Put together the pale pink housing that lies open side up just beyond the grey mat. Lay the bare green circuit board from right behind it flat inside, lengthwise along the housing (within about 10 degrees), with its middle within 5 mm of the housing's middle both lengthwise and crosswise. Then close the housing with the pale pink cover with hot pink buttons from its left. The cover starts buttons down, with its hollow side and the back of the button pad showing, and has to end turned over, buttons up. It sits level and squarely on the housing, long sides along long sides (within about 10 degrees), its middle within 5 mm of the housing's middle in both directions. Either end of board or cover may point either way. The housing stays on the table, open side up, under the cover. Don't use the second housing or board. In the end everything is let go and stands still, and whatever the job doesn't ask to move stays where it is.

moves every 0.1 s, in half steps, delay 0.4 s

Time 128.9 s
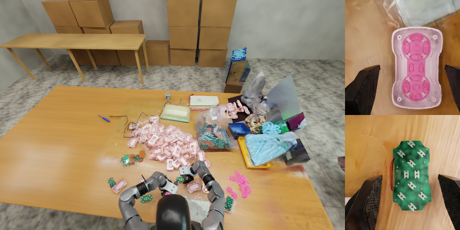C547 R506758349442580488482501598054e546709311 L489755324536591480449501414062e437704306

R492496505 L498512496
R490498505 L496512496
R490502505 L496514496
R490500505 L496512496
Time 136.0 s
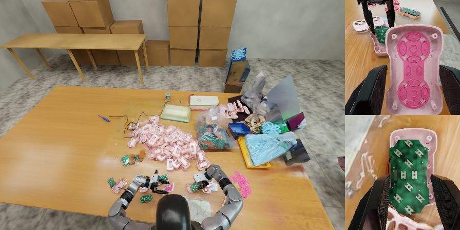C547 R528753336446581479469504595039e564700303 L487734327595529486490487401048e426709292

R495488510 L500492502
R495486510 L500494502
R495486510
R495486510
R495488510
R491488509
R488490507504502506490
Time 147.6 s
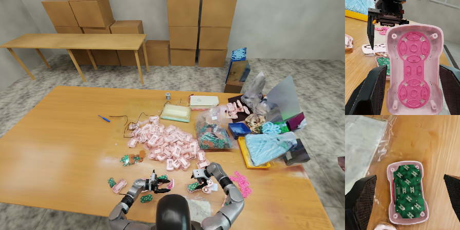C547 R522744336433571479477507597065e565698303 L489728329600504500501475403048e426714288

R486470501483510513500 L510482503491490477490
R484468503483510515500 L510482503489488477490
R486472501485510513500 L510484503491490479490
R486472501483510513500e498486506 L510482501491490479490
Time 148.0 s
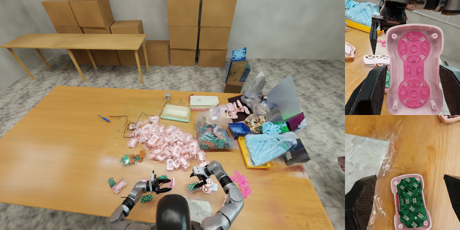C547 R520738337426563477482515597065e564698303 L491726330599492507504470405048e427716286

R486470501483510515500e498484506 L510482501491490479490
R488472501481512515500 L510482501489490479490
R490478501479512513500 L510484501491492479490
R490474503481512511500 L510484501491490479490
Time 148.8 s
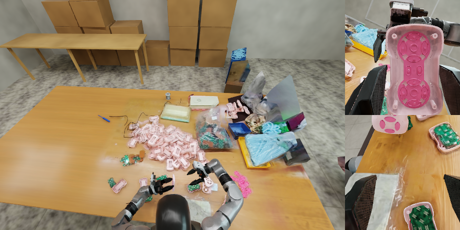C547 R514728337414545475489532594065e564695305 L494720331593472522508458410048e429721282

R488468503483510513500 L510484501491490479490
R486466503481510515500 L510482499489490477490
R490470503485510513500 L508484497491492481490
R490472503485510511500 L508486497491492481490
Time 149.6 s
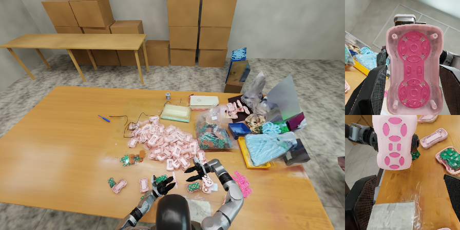C547 R509718338406526478494549587065e564694305 L496715333581455538510446416048e433727278

R494484502492506507500 L510492493497496490490
R496488502492506505500 L510494493497498492490
R496490502492506505500 L511494491497500492490
R496488502492504505500 L513494491497500492490
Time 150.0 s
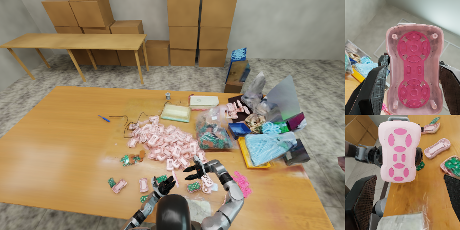C547 R507714338404519481494555583065e564694305 L496713334573449545509441420048e437730276

R498488502492506505500 L513494491497498492490
R498490502492506505500 L513496491497498492490
R498488502494504506500 L513496491497500492490
R498492502494504504500 L513496489498502494490
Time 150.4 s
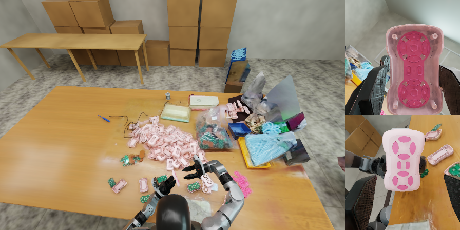C547 R506711338403514483494558581065e564694304 L496712335569447549508439421048e438731275

R498492502494504504500 L513496489496502494490
R498490502494504504500 L513496489496500494490
R498490502494504506500 L513496489497500492490
R500494502496504504500 L513498489498502494490
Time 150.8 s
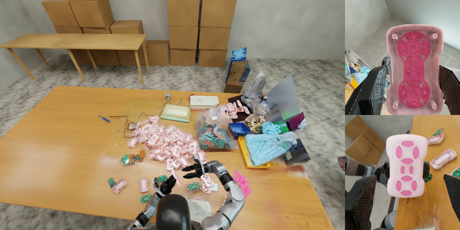C547 R505710338402511484494561579065e564694304 L496711335566445552508437423048e440732274

R500492502496504504500 L513498489498502494490
R500494502496504504500 L513498489496502494490
R498492502494506504500 L513496491496500494490
R498492502494506504500 L515496489496500494490
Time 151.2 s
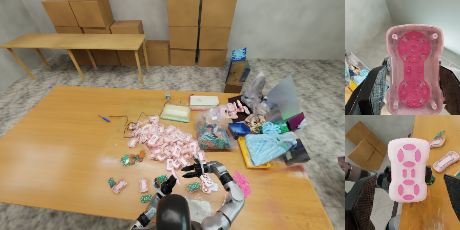C547 R504708338401508486494564577065e564694304 L497710336562444554507435424048e441733274

R500494502496504504500 L513496489498502494490
L513498487
L513498487
L513500487
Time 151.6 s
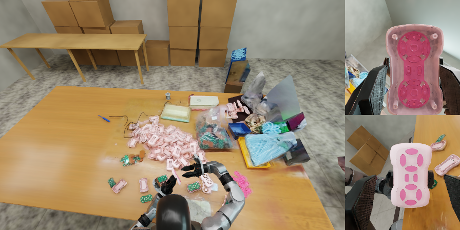C547 R504707339401506488494566575065e565694304 L497710336560443556507434425048e442733273

L513500487
L513498487
L513500489
L513500487
L513500489
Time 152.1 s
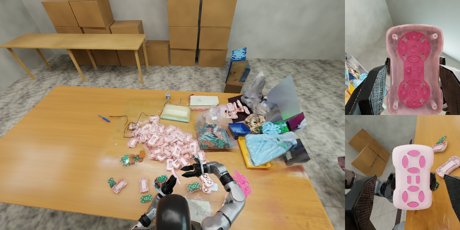C547 R504706339401504488494567574065e565694304 L497710336559443557507433426048e443734273

L513500489
L513500489
L513500489
L513500489
L509500489
L506500492
L504498494
L502498496
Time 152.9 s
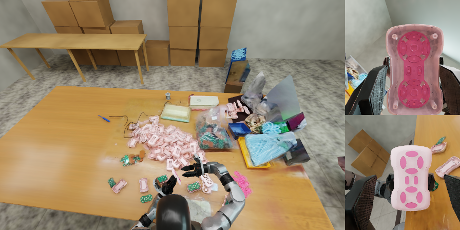C547 R504706339401504489495567574065e565694304 L497710336559442557506433426048e443734273

L502498496
hold
hold
hold
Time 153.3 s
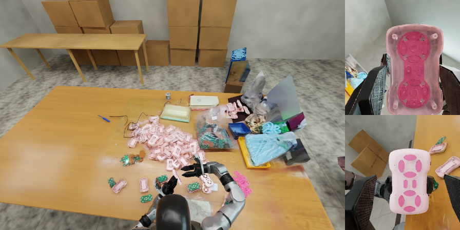C547 R504706339401504489495567574065e565694304 L498710335559442556505433426048e443734273

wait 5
R494502498
R486502497500502498500
R480502497
R480500497502502500500
R482502497
R482500495
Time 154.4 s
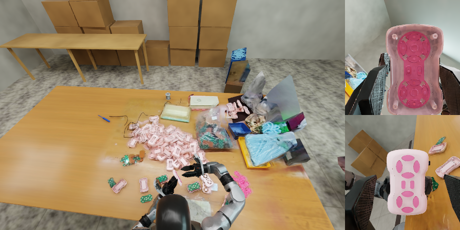C547 R504706339401504489495567574065e565694304 L498709334560442556505433426048e443734272

R482500497500500500500
R484500497
R486500497e498518500
R488500495e496520500
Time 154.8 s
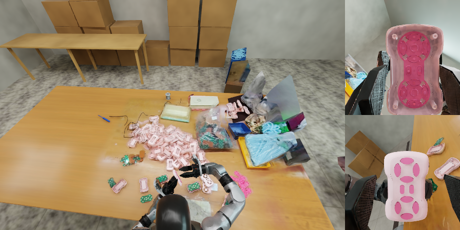C547 R501707339401505491497566575065e565694303 L498709334560442556505433426048e443734272

R488502495502500498500
R488500497
R486500497
R486500497
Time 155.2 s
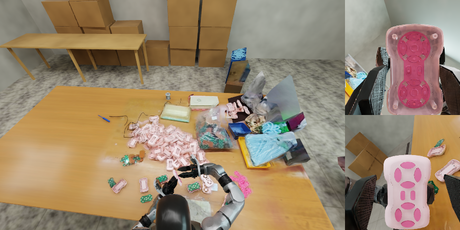C547 R499707338400504492497567574065e565696304 L498709334560442556505433426048e443734272

R484500495
R486498495
R486498495
R486498495e492516503
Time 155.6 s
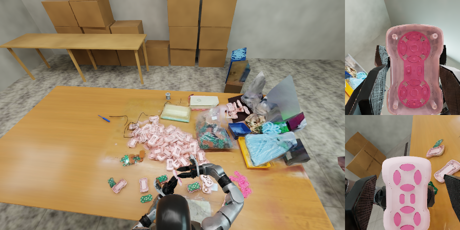C547 R498707339400505493498566575065e564697303 L498709334560442556505433426048e443734272

R486498495e492516501
R492500498
hold
R496502498
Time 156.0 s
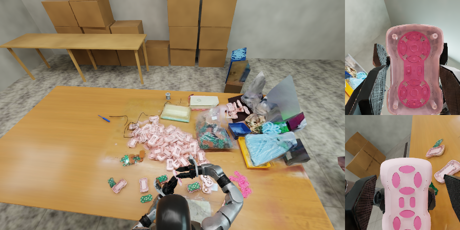C547 R496707338400505493498566575065e564698304 L498709334560442556505433426048e443734272

R496502498
R496502498
R496502498
R496502498
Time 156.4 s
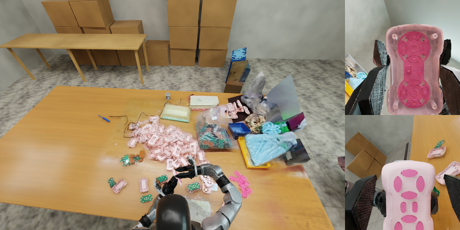C547 R495707338400505493498566575065e563700304 L498709334560442556505433426048e443734272

hold
hold
hold
hold
R498498498500500500460
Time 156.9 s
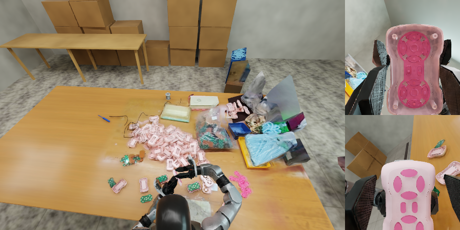C547 R495707338400505492498566575065e563700304 L498709334560442556505433426048e443734272

R498498498500500500460
R500498500500500500460
R500500500500500500460
R500500500500500500460
R500500500500500500460
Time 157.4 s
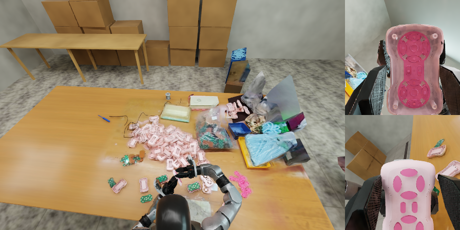C547 R495707338400506492498566575052e563700304 L498709334560442556505433426048e443734272

L500502500500500500519
L500500500500500500519
L500500500500500500516
hold
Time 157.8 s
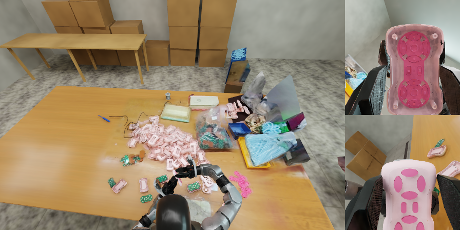C547 R494707338400506492498566575051e563700304 L498709334559442556505433426048e443734272

hold
hold
hold
R504500500 L496504498
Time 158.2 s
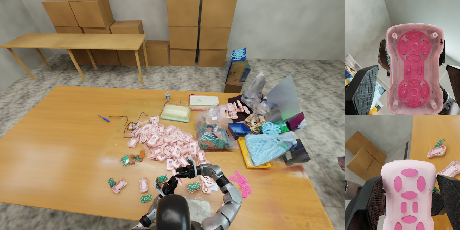C547 R494707338400506492498566575051e563700304 L498709334560442556505433426065e443734272

R508498500 L490508493
R514500501 L485514487
R518502503 L479514485
R520504503 L475516482
R516506503502500498490 L479510489
R516512503504498494490 L477504489
R516518503507496490490 L473500488
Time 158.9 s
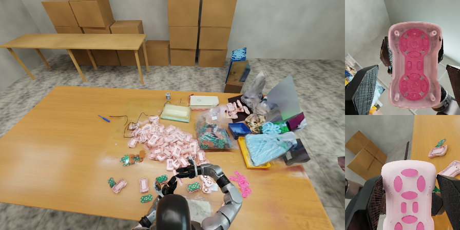C547 R495706338401505491497566575051e563699304 L497711333560442555504433426065e443734271

R518522501509496489490 L467502486
R518520501509496489490 L469500486
R518522501511494487490 L467498486
R518526501513492485490 L467496488
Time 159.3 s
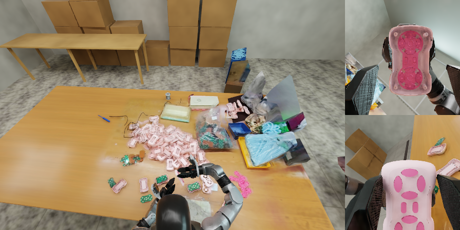C547 R498707338401507490497565576051e564699304 L494713330560442555505434425065e441733268

R518530501515492483490 L465496488
R518528501513492483490 L467496488
R518530501515492483490 L473496490
R520532501517490481490 L478496495
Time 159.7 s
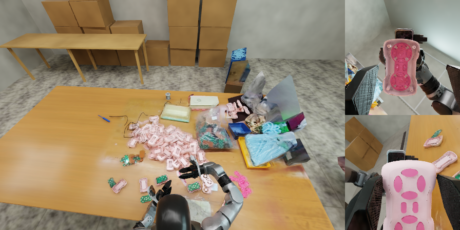C547 R500710337402514487497561580051e564698304 L489714327560442555505434425065e437731264

R522536501517490479490 L482496495
R518526501513492485490 L486498497
R518528501513492485490 L490500499
R520528501515492483490 L494500502
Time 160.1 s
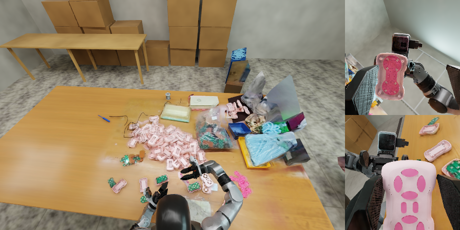C547 R502715337404524482498554584051e563697305 L485713325560442555505434425065e434729262

R522534501517490479490 L494502502
R518526501513492483490 L494502502
R516526499513492483490 L494502502
R518530499515492483490 L494502502
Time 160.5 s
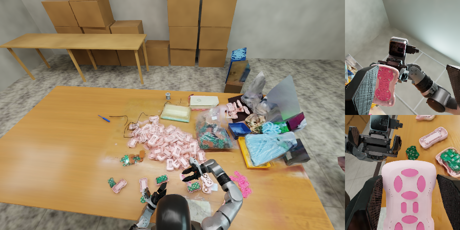C547 R505719337408534479497546589051e563696305 L483713324560441555504434425065e433728261

R522534499517488479490 L494502502
R522534499519488479490 L494502502
R524536499519488479490 L494502502
R522536499519488479490 L496502502
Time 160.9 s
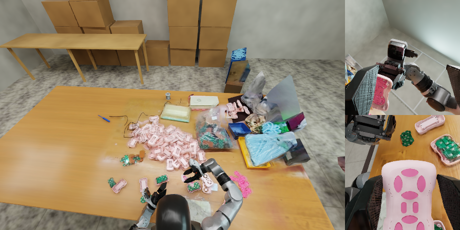C547 R508723337413544477496539592051e563695305 L483713324560441555504434425065e433728261

R518528499513492483490 L496502502
R518528499513492483490
R520530501515490483490
R522534501517488479490
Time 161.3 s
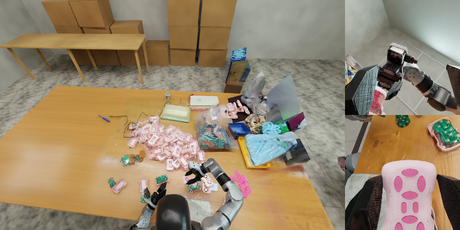C547 R511729336420556477492529595051e563695305 L483713324560441555504434425065e433728261

R518526501513492485490
R518526499513492483490
R518526501515492483490
R522532499517490481490
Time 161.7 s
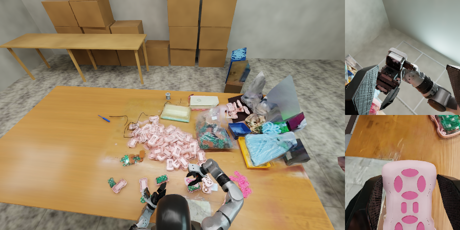C547 R513733336427564477489523597051e564695305 L483713324559441555504434425065e433728261

R516524501513492485490
R516524499511492487490
R516524499509494487490
R516524499511494487490
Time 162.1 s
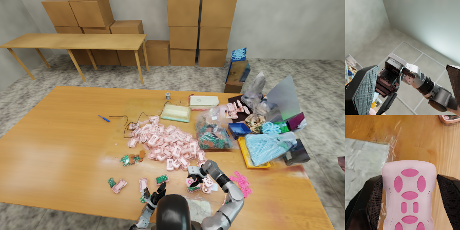C547 R515737336435573479485515598051e564695304 L483713324559441555504434425065e433728261

R518524499511494487490
R518522499509494487490
R516520499507496488490
R514518499507496490490
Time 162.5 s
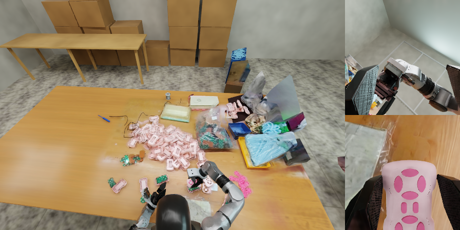C547 R517740336441578480481510598051e564695304 L483713324559441555504434425065e433728261

R512516501507496490490
R514516499507496490490
R514516499507498490490
R512516499506498492490
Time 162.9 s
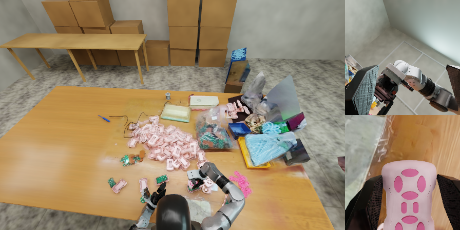C547 R519743336447583483477506597051e565694304 L483713324559441555504434425065e433728261

R512516499504498492490
R512516499504498492490
R512516499504498492490
R512514499504498492490
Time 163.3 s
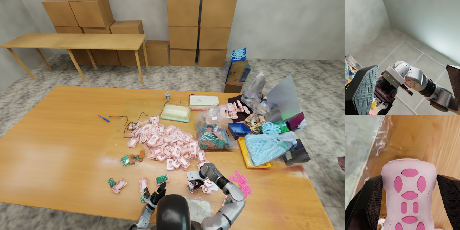C547 R520745336451586485475502597051e565694303 L483713324559441555504434425065e433728261

R514514499504498492490
R514514499504498492490
R514516499505498490490
R512514499504498492490
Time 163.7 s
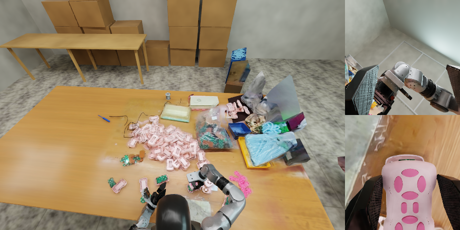C547 R521746335454588487473500596051e565694303 L483713324559441555504434425065e433728261

R510512499502500494490
R510508501
R508508499
R508506499
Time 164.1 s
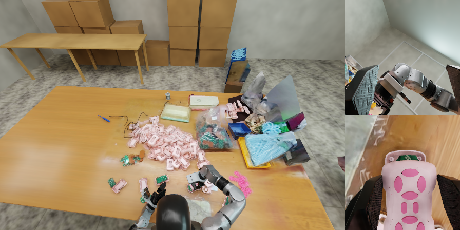C547 R522748335457589488471498596051e565694303 L483713324559441555504434425065e433728261

R508506500
R508506500
R508506500
R508506500
R508506500
R508506499
R506504498
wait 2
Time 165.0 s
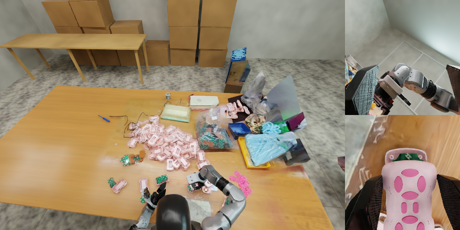C547 R522748335458590489470498595051e566694303 L483713324559441555504434425065e433728261

hold
hold
hold
hold
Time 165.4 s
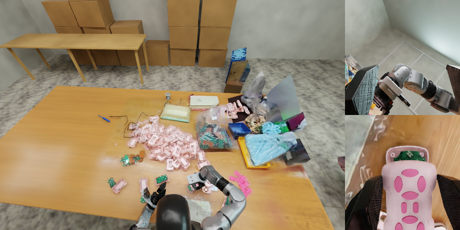C547 R523749335459590489471498596051e566695303 L483713324559441555504434425065e433728261

R496504500
R492508498
R488510497500498500490
R486508495
R486506495
R490506495
R488508495
R488508495
R486508495
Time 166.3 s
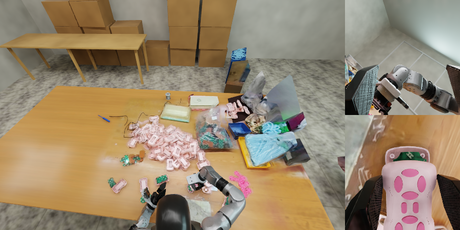C547 R522750335459591489471498596051e565695303 L483713324559441555504434425065e433728261

R488508495502498500490
R486508495
R486508495
R488508495
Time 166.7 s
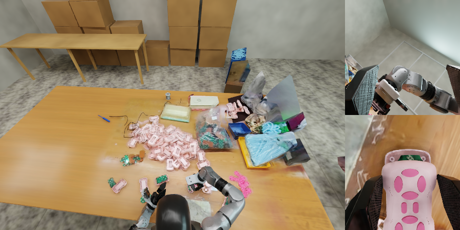C547 R521752335459591489471498596051e565696303 L483713324559441555504434425065e433728261

R490508495
R492510496
R492508496
R494506498
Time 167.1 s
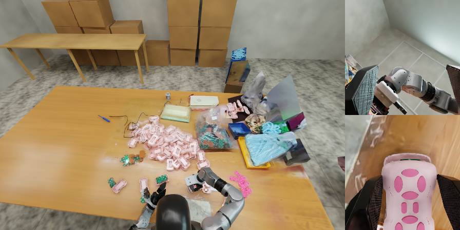C547 R520753335459591490471497596051e565696303 L483713324559441555504434425065e433728261

R494502498
R494502498
R494500498
R494500498
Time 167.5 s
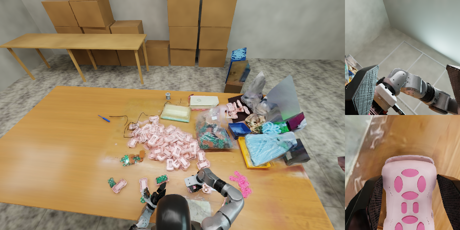C547 R520754334460591490471498596051e564697303 L483713324559441555504434425065e433728261

R494500498
R494500498
R494500498
R496500500
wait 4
R496502500500498500490
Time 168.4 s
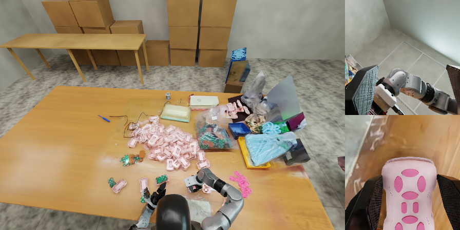C547 R519755334459591490470497595051e564697304 L483713324559441555504434425065e433728261

R496504500
R498506500
R500504500
R500504500
R500504500
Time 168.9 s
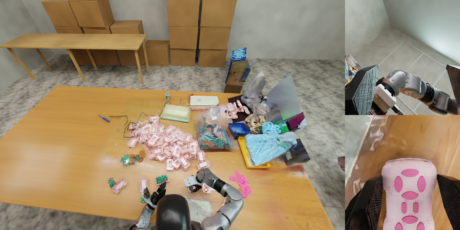C547 R519755334459591490470497595051e564698304 L483713324559441555504434425065e433728261

R500504498
R500504498
R500504498500500500516
R500504496500498498516
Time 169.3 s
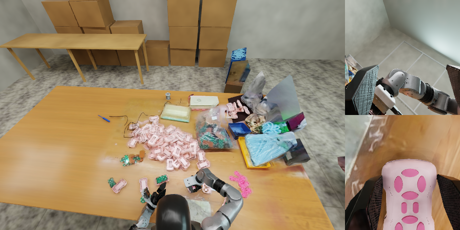C547 R518755334459591490469497595051e564698304 L483713324559441555504434425065e433728261

R500502496500500498514
hold
hold
hold
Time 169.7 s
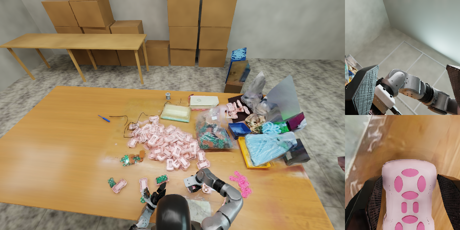C547 R518756334459591490469497595058e564698304 L483713324559441555504434425065e433728261

hold
R502494502
R502486502
R502476502
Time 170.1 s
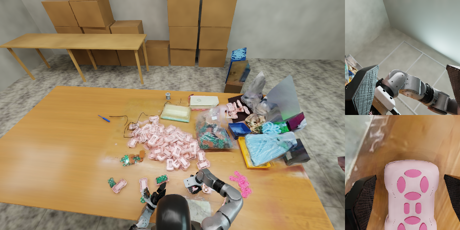C547 R518756334460591490469497595066e564698304 L483713324559441555504434425065e433728261

R502466502
R502462502
R502466502
R502466502
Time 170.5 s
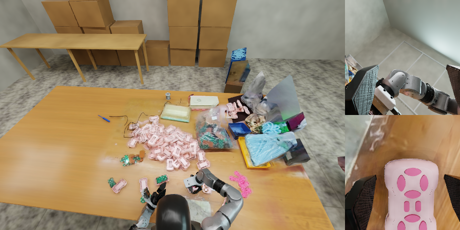C547 R519755334460591490469497595066e564698304 L483713324559441555504434425065e433728261

R504464504
R506462504
R506462502
R504470502
